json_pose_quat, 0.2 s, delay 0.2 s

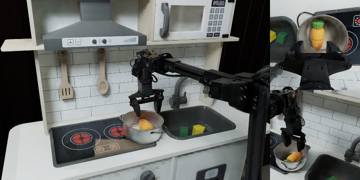R 335 40 87, 7 -14 -99, 17 98 -12, 52. Camera -194 333 385, 84 -40 -37, -42 -91 3
{"arm": {"position": [0.335, 0.040, 0.087], "rotation": [0.042, 0.081, 0.994, -0.066], "gripper": 0.052}}

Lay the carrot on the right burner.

{"arm": {"position": [0.336, 0.044, 0.052], "rotation": [0.044, 0.072, 0.994, -0.069]}}
